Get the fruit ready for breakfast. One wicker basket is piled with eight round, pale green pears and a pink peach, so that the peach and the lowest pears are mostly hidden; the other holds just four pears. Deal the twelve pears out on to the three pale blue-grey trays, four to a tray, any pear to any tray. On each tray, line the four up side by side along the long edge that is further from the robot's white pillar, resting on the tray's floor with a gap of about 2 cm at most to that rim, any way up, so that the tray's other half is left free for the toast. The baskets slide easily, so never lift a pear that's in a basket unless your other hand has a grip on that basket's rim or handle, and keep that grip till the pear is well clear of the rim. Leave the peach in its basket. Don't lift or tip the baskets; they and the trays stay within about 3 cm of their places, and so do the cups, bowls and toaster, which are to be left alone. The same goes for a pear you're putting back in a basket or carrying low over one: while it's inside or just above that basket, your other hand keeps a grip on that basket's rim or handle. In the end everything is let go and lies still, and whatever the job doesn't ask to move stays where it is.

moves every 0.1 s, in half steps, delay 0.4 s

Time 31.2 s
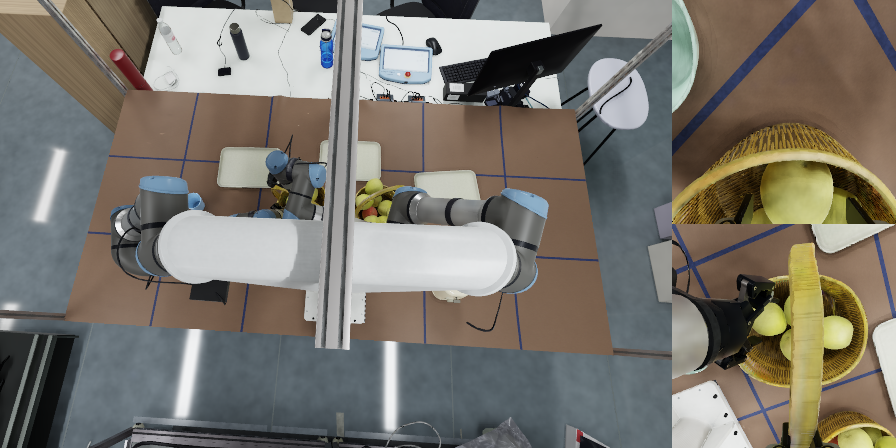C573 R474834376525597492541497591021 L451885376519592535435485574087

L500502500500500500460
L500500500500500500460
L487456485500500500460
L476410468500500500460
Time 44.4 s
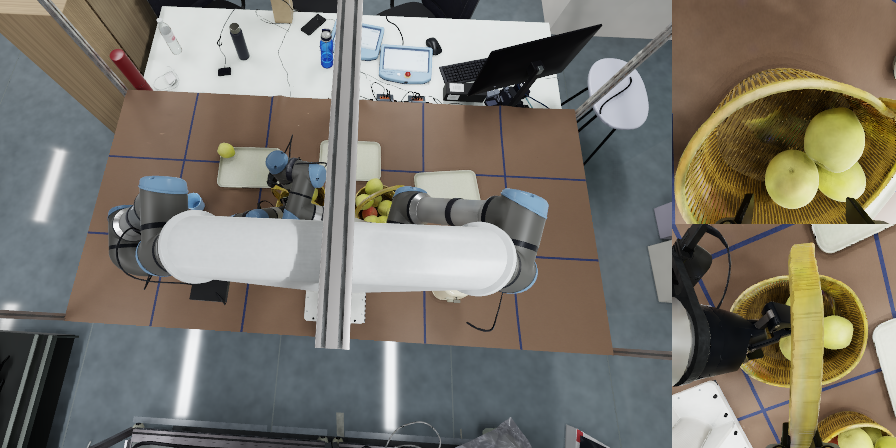C573 R474834376525597492541497591021 L462875378542582539481466592087

hold
hold
hold
hold
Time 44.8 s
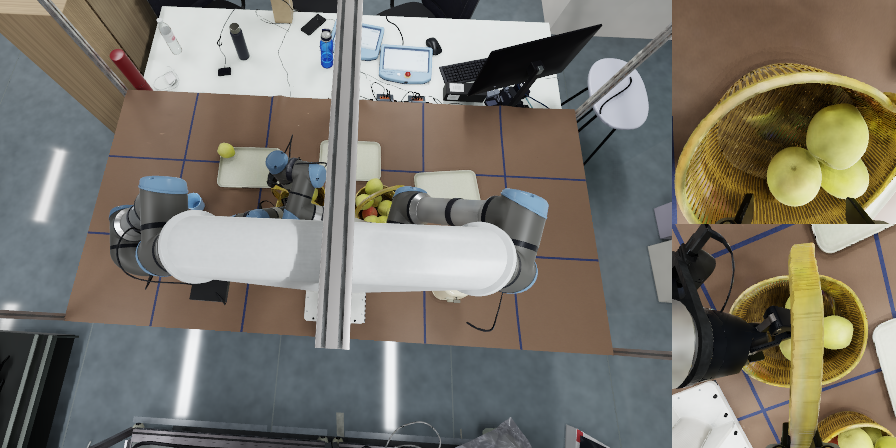C573 R474834376525597492541497591021 L463875378543581538482466592087

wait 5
L508510504
L513520508
L518530512
L523536516
L525538514
L526540516
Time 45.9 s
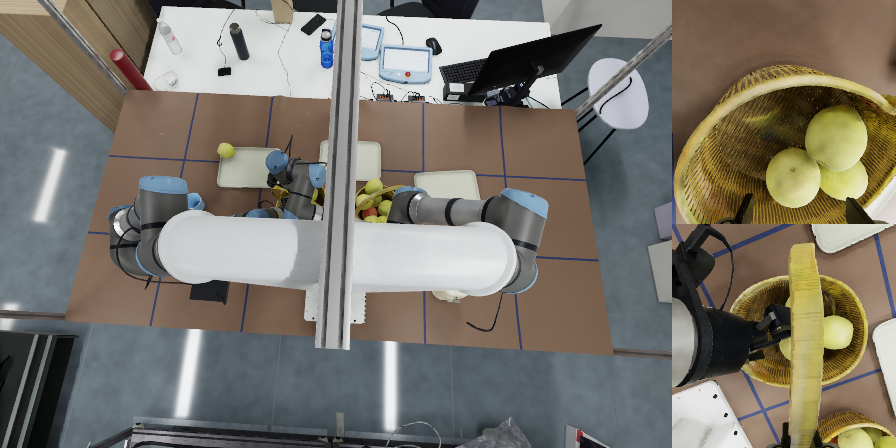C573 R474834376525597492541497591021 L463875378543582538481466592087

L521534512
L522534514
L522534514
L523536516
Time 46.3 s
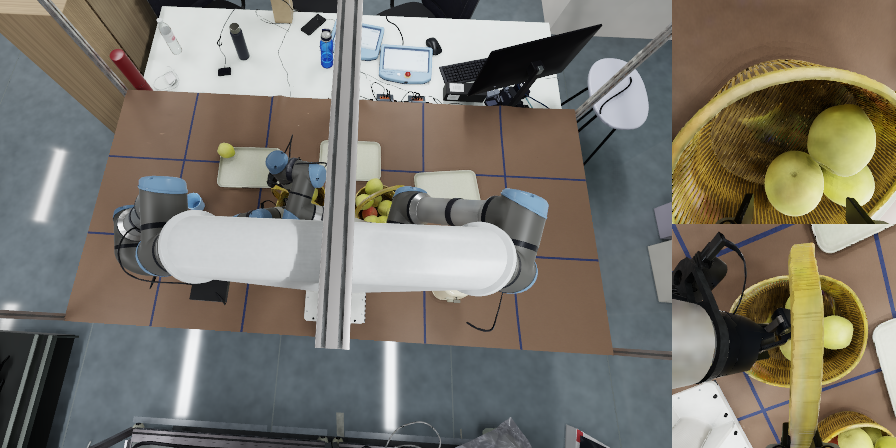C573 R474834376525597492541497591021 L465879380543582539481466592087

L524538517
L524540517
L523540518
L517530515499500498460
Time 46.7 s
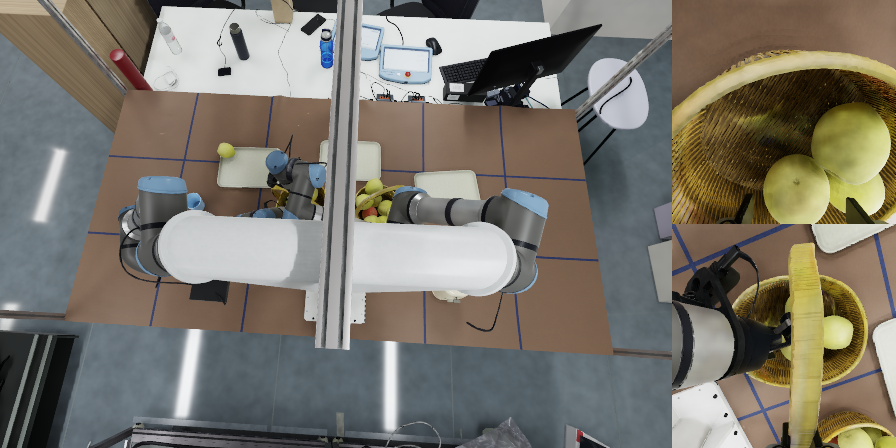C573 R474834376525597492541497591021 L468883381543582539481466592087

L512520511499500498460
L509512506499500498460
L507506503
L503502500500500500460
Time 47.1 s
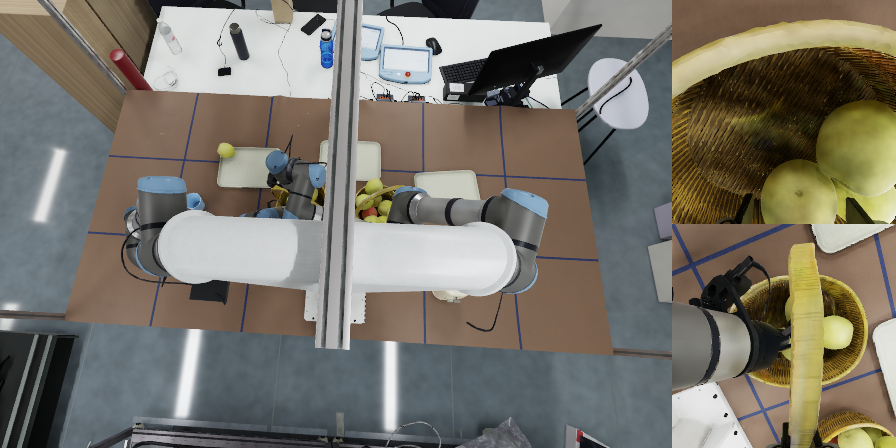C573 R474834376525597492541497591021 L470888383543582539481466592087

L503502500500500500460
L477460482500500500460
L453420464500500500460
L433380446
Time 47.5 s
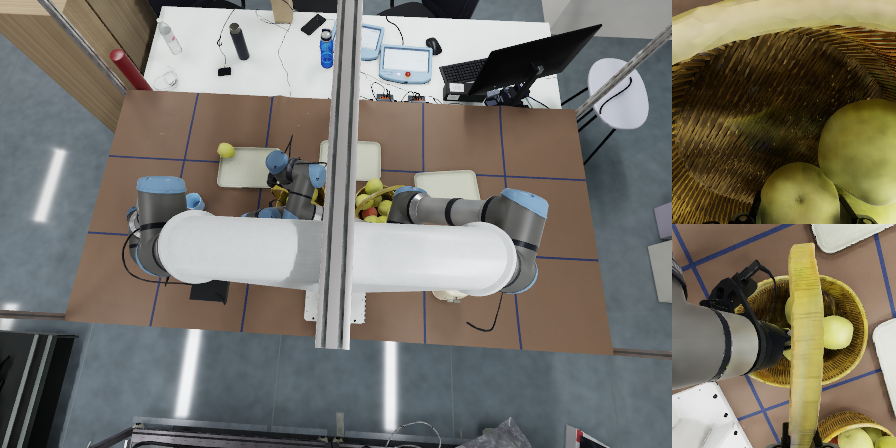C573 R474834376525597492541497591021 L471889384544581538481467592069

L422356433
L437384444
L434378441
L432372440
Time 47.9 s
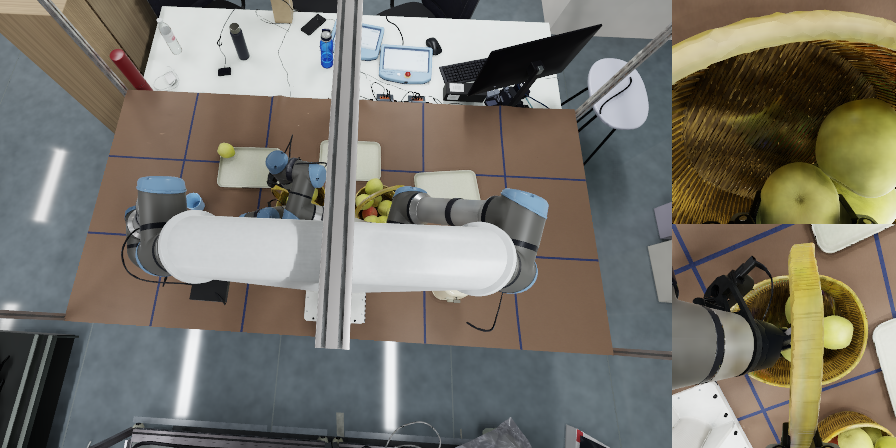C573 R474834376525597492541497591021 L469886383544581538481467592069

L424358433
L438386446
L436378442
L433372439
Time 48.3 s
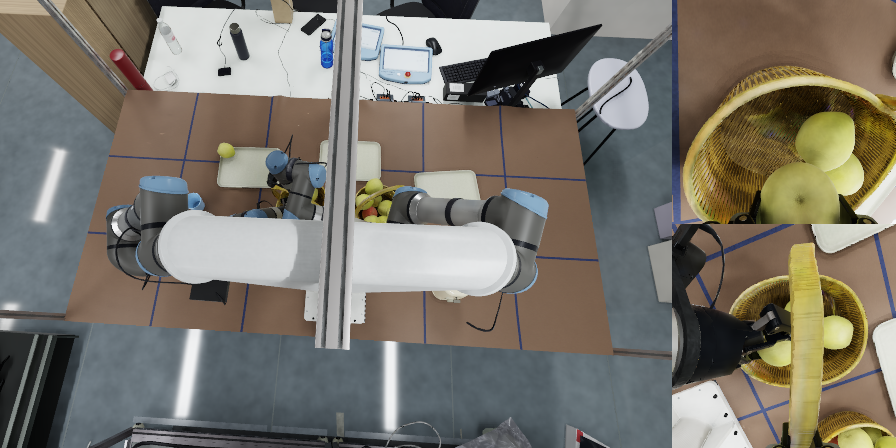C573 R474834376525597492541497591021 L461871376544581538481467592069

L426358432
L420346427
L437378444
L437374444
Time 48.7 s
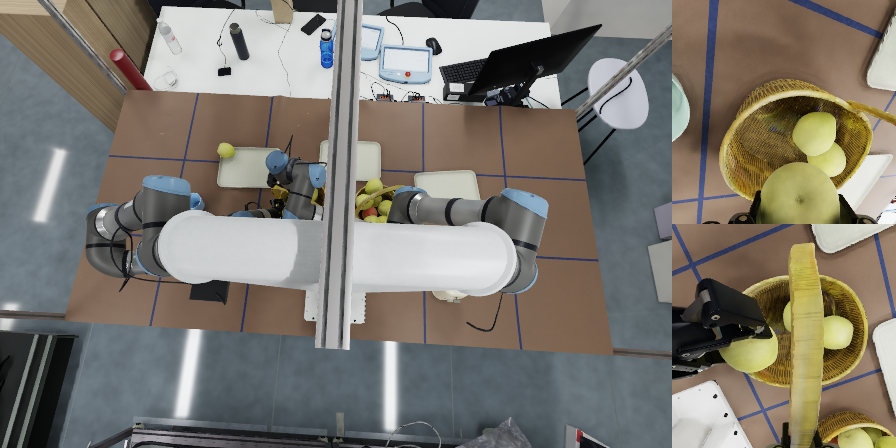C573 R474834376525597492541497591021 L453856369544581538481467592069

L434370444
L428356435
L443384450
L462416466
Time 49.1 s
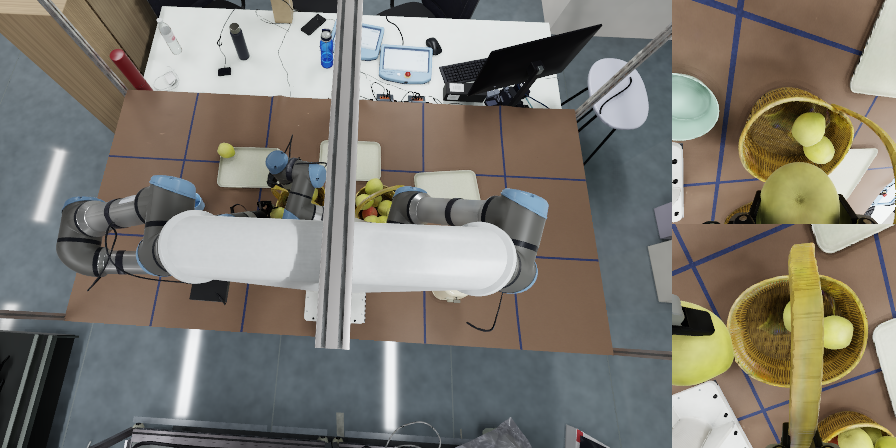C573 R474834376525597492541497591021 L444840361544581538481467592069

L483448483
L494472492
L498484497
L499492498
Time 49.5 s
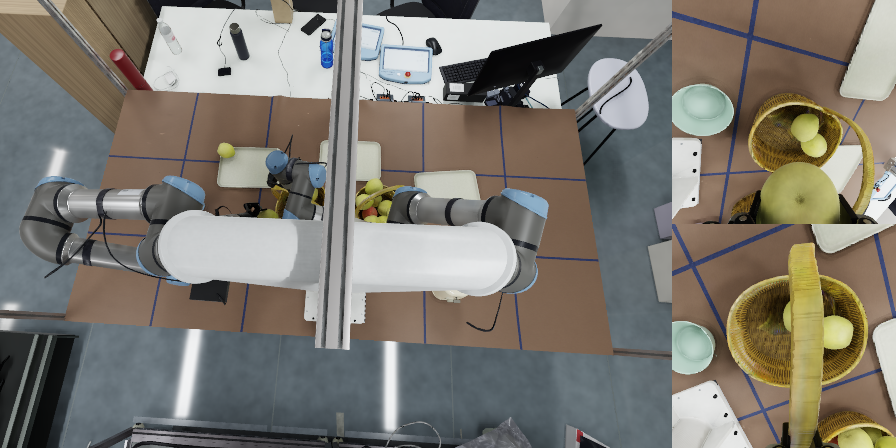C573 R474834376525597492541497591021 L436827354543582538481467592069

L499494498
hold
hold
hold
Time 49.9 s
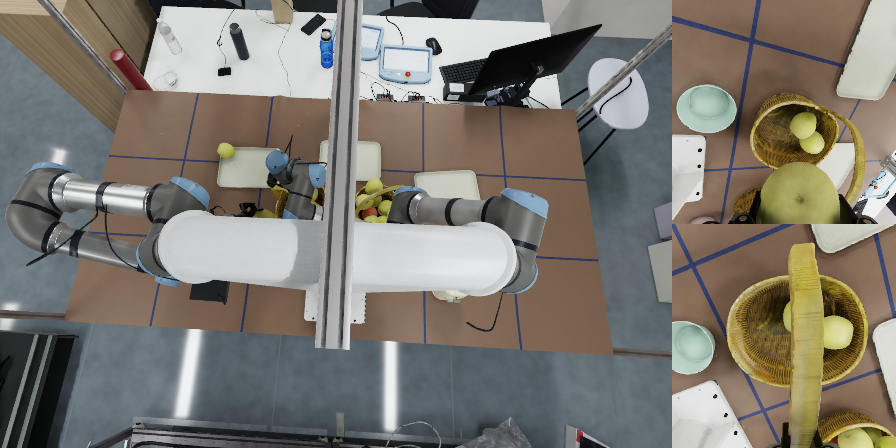C573 R474834376525597492541497591021 L434821352544581538481467592069

hold
hold
L498510504
L488530511501496502490
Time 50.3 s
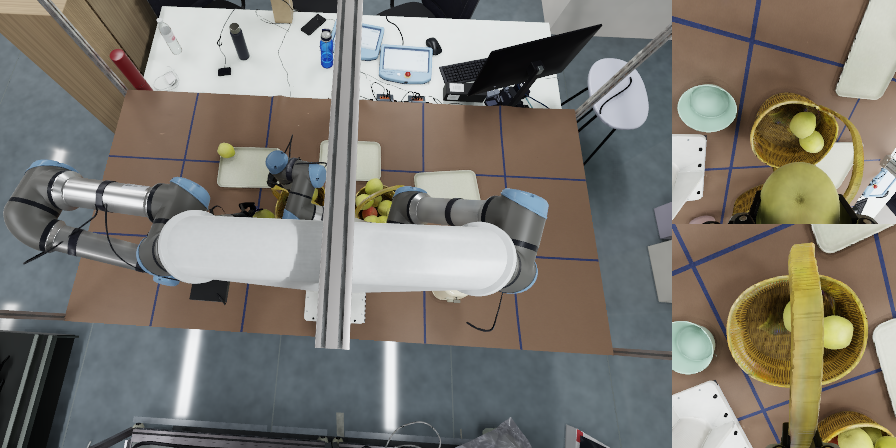C573 R474834376525597492541497591021 L434820352544581538481467592069

L474564525503494505490
L457602547503490508490
L443640572504484509490
L430672602505480511490
L421698635505474511490
L436658615504480509490
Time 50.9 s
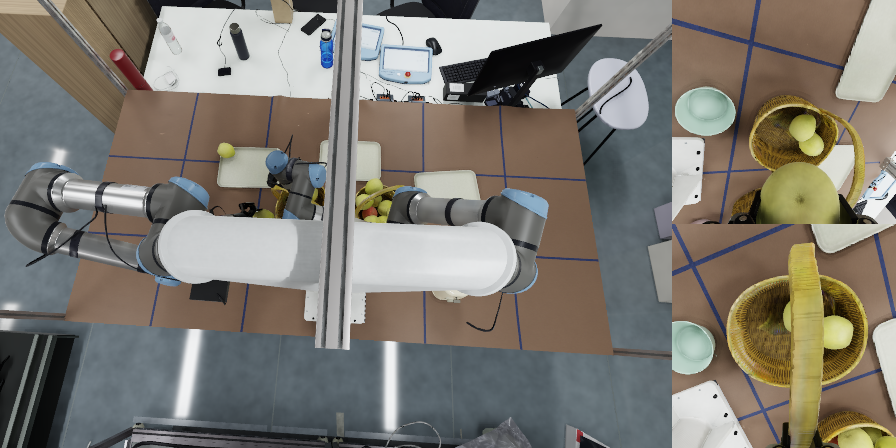C573 R474834376525597492541497591021 L433823353543582539480466592069

L432666644504476509490
L426668678502472510490
L441632650503478508490
L432636689503472508490
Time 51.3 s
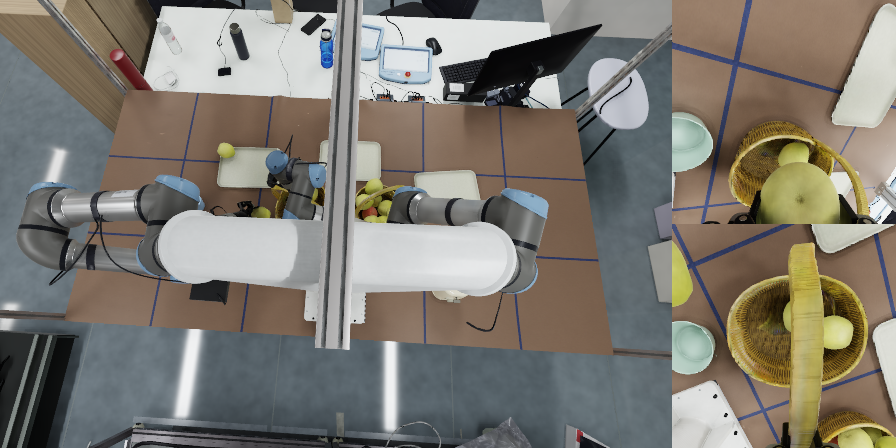C573 R474834376525597492541497591021 L425842364536583544475464590069

L422628725502470506490
L438598687501474504490
L426588722500472503490
L417570748501470502490
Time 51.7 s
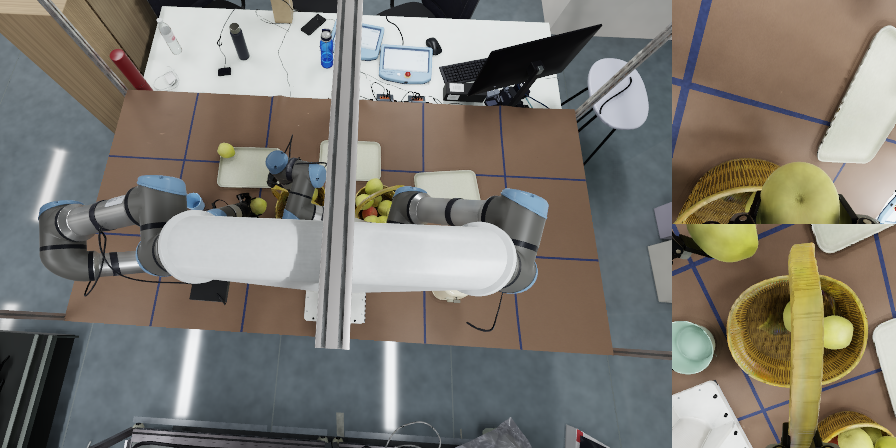C573 R474834376525597492541497591021 L417862382528583548467461586069

L431550702500476500490
L420534724500472500490
L413514731500472497490
L407498740500470497490
